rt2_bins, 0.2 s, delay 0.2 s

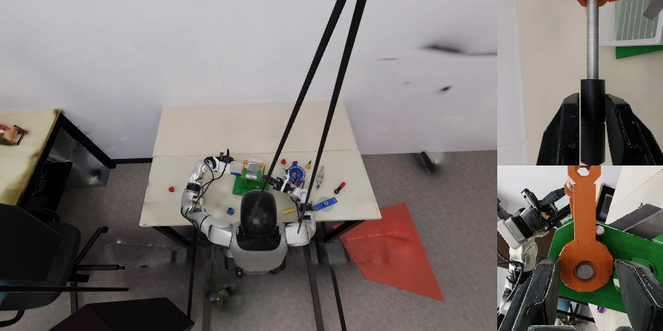R 306 -31 135, 41 91 9, 32 -5 -95, 38. L 391 138 164, 54 -64 -55, -63 12 -76, 16. Camera -179 24 1119, 49 2 -87, 1 -100 -1

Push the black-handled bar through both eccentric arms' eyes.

0 128 128 128 128 128 128 255 127 124 128 128 128 128 255
